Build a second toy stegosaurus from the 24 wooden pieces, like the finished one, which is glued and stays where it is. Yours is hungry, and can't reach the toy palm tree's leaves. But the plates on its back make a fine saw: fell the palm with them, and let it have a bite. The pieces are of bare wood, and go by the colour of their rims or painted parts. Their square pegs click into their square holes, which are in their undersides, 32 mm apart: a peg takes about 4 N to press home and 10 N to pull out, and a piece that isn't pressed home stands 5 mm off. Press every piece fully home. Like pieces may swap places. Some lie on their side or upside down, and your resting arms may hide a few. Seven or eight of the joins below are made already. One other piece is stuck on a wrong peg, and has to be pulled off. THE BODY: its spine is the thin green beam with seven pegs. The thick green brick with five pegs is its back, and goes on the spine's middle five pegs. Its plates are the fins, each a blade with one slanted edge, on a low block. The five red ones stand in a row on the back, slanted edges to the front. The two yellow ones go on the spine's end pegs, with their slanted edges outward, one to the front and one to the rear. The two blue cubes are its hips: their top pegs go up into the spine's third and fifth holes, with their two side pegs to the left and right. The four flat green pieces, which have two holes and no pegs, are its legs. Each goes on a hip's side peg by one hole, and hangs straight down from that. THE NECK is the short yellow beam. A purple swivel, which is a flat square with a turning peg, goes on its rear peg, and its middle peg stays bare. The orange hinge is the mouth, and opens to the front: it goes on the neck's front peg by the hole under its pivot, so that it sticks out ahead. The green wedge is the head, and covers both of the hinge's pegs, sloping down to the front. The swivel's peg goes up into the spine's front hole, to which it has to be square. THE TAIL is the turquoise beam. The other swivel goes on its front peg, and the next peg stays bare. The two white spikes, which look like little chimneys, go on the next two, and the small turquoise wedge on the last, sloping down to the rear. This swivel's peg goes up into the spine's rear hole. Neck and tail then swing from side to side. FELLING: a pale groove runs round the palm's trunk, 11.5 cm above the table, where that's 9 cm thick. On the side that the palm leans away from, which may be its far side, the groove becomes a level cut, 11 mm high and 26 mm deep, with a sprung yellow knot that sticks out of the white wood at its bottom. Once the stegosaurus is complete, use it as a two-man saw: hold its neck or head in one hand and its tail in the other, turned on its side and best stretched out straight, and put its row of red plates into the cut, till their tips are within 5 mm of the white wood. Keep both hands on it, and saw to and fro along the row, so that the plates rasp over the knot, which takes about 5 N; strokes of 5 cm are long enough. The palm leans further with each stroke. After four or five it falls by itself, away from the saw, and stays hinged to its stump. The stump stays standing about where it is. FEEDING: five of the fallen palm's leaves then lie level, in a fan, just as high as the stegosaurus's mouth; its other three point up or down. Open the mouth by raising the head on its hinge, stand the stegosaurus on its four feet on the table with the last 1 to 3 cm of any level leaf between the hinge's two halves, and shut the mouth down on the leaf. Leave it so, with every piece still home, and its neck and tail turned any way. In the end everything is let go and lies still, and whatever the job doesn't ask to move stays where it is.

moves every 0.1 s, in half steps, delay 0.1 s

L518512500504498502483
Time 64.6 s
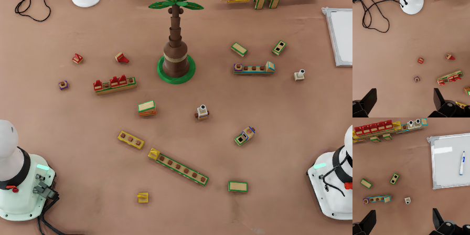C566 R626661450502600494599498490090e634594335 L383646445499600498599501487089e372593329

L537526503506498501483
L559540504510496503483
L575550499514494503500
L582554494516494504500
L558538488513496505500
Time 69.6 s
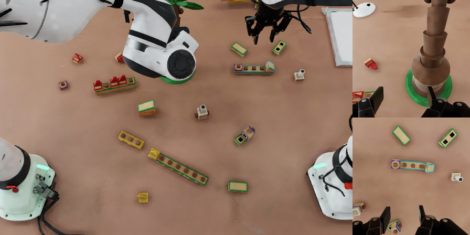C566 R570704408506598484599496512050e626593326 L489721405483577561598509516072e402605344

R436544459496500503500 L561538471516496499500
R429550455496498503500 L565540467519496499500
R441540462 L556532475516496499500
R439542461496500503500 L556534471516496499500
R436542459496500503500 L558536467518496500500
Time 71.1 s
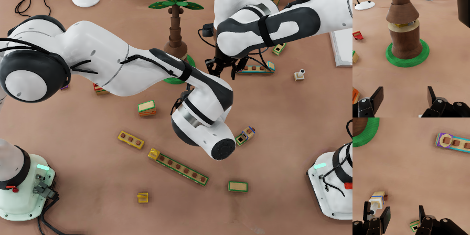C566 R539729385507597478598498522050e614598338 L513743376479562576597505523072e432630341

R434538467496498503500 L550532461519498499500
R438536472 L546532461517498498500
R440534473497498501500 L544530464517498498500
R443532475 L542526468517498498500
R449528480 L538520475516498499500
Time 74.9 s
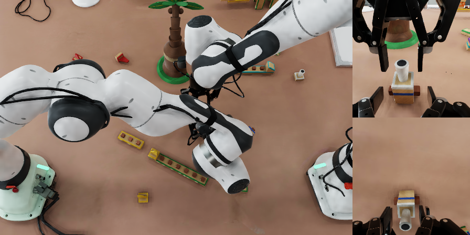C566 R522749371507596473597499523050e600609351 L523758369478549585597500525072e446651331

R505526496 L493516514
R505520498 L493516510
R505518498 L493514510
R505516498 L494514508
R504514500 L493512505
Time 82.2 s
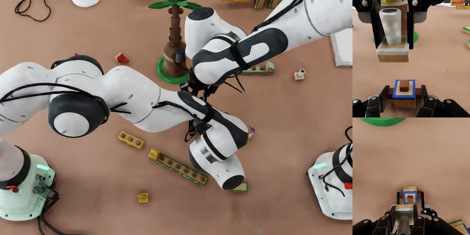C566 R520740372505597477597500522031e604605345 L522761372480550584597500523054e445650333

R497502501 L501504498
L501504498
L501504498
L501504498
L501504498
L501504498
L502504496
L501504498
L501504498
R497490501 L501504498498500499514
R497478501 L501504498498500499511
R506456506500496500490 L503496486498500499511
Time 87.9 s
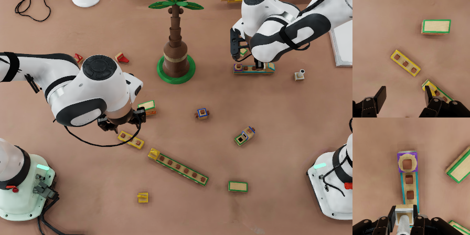C566 R579751416524597498504501600031e618604353 L460725341501600500597499523065e372593296

R502514517505496496490 L497506501
R504510518503496495490 L500506500
R504508518505496496490 L503504499
R502508517505498496490 L504502500
R501508514 L504502500
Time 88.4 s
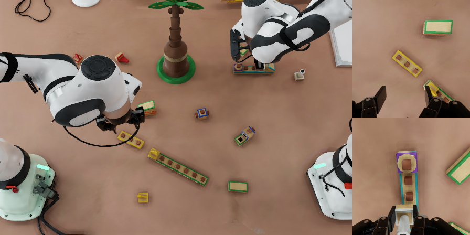C566 R580752417524597499502501600031e618604354 L459725341500600500597500523065e371593296

R499506511 L504502500
R496504507 L504502500
R495502504 L504502500
L504502500
L504502500
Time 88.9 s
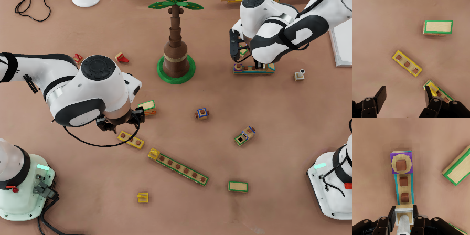C566 R579754419525597500502499600031e617605356 L459725341500600500597500523065e371593296

L504502500
R503498499 L504502500
R503498499 L504502500
L504502500
L504502500
L504502500
L504502500
L504502500
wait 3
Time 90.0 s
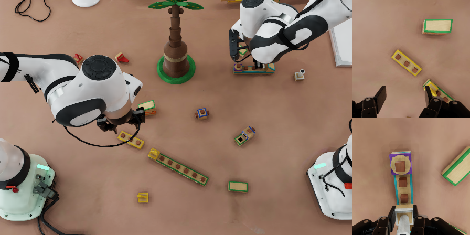C566 R579754419525597500503499600031e617605356 L460725340500600500597500523065e372593297

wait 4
R505498498
R510498498498498499490
R512500499
R514500499
R513502500
R512502499
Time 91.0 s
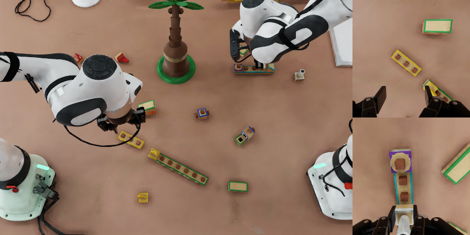C566 R580754419526597500503499600031e617605356 L460725341500600499597500523065e372593297

R510502498
R508502497
R506502497
R506502497
R504502497
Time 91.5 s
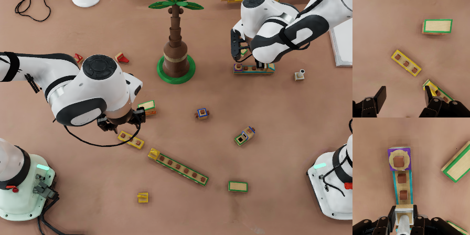C566 R582754419526596500502500600031e617605356 L460725341500600499597500523065e372593297

hold
hold
hold
R496498500
hold
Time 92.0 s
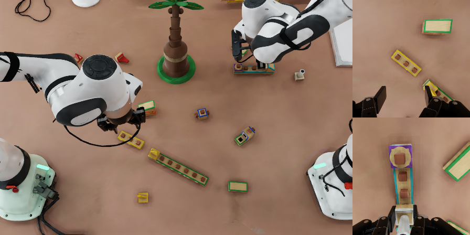C566 R582754419526596500502500600031e617605356 L460725341500600499597500523065e372593297

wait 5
R503498499
R504498497
R505498498
R505500498
R504500500
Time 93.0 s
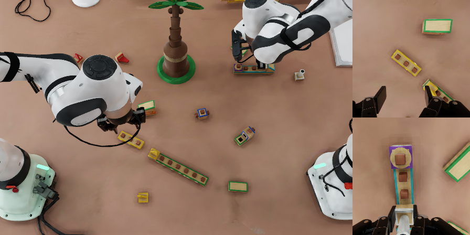C566 R582754419526597500502500600031e618605356 L460725340500600499597500523065e372593297

hold
R502502501
hold
R502504501
R502504501
R502506501
R501510503
R501512503
R501514503
R500512504
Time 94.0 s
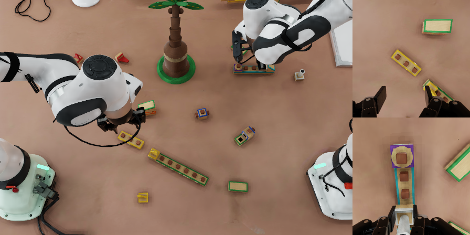C566 R582755418526597500501500600031e618605356 L460726340500600499597500523065e372593297

R500512504
R500512504
R500512504
R500512504
R500512504
R498512504
R496510503
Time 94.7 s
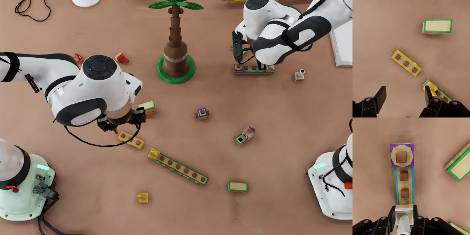C566 R583755419526597500501500600031e618605356 L460726340500600499597500523065e372593297

R497510501
R495506502
R495502504
R495498504
R495498504
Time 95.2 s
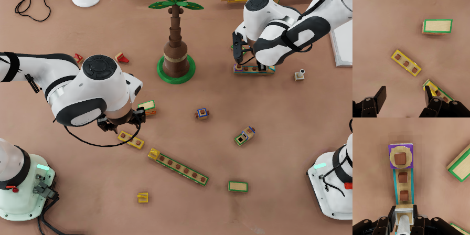C566 R583756418526597500502500600031e618606357 L460725340500600499597500523065e372593297

R496500503
hold
hold
hold
hold
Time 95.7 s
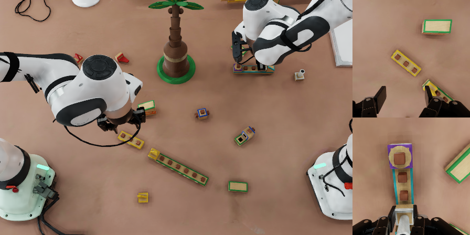C566 R582756419525597500502500600031e617606357 L460725341500600500597500523065e372593297

hold
R502510496
R501520494
R502528492496500498490
R502534488
R502536488
R501536485
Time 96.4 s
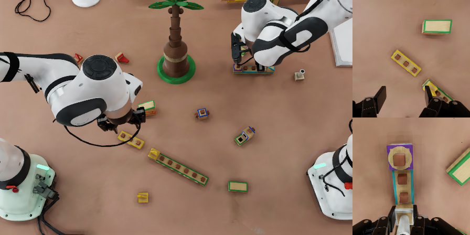C566 R582758419526596500502500600031e617607358 L460725341500600500597500523065e372593297

R501536485
R501536485
R501524489
R501514494
R502512496499500502490
R500510500
R500510500
R500510500
R500510500
R500510500
R500510500
R500510500
R500510500
R500510500
R500510500
R500510500
R500510500
R500510500
R500510500
R500506500
R500500500
R500500500499500502514
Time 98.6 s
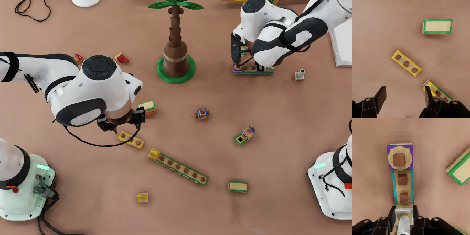C566 R582758419527596500501499600031e616607358 L460725341500600500597500523065e372593297

R500500500499500502512
R500500500499500502512
R500500500499500502507
hold
R501494503
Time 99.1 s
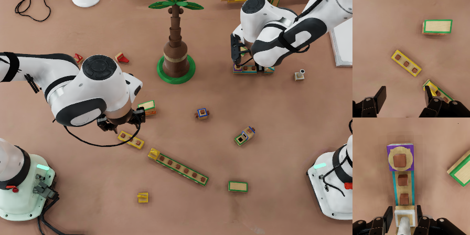C566 R582759419527596500501500600043e616607359 L460725341500600500597500523065e372593297

R502494501
R502494501
R503494499
R502494496
R500494496
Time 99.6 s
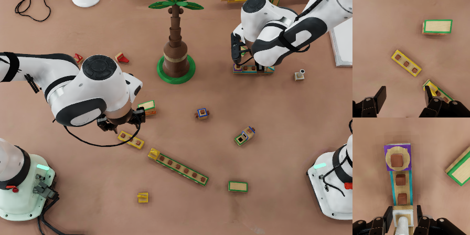C566 R583759419527596500502499600043e616607359 L460725341500600500597500523065e372593297

R496484495
R494472494
R487448495
R482424495
R510412489498498504500
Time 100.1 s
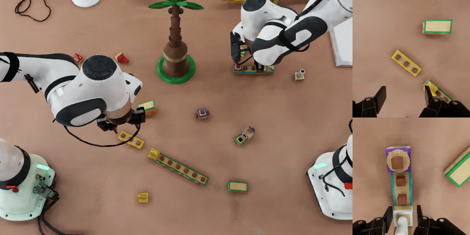C566 R580755420525597500501499600043e618606356 L460725341500600500597500523065e372593297

R541408483499496506500
R577430475499496511500
R603452464498496512500
R607472459499496515500
R607484457499496515507
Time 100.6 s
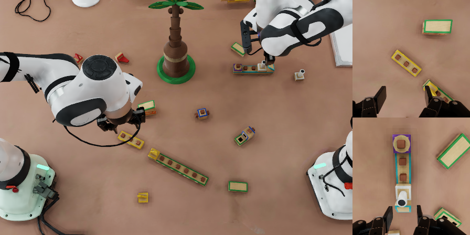C566 R588745420519598500498501600043e623600348 L460725341500600500597500523065e372593297

R603490459501496516507
R597490461501496516507
R593494465501496514500
R583496467502496513500
R570496471503496511500
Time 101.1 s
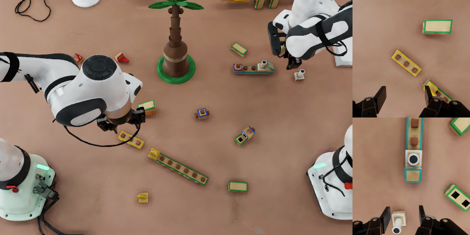C566 R608745415508600499495502600050e629596339 L460725341500600500597500523065e372593297

R557496474502496510500
R544494476503498508500
R531492480502498505500
R525496484
R519498485503500504500
